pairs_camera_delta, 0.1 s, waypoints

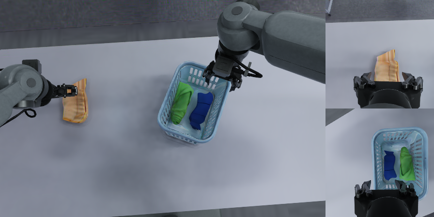R 183 -70 850, 7 35 93, -93 -33 20, 70. L -345 -54 918, -3 -2 100, 100 -7 3, 89. Camera 1025, 0 -32 -95

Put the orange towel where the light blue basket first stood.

R: position x=+2 y=-1 z=-2 rotation rx=+0.1 ry=+0.3 rz=-0.3 grip=+1 | L: position x=+0 y=-1 z=-1 rotation rx=+0.4 ry=+0.2 rz=-0.2 grip=+1
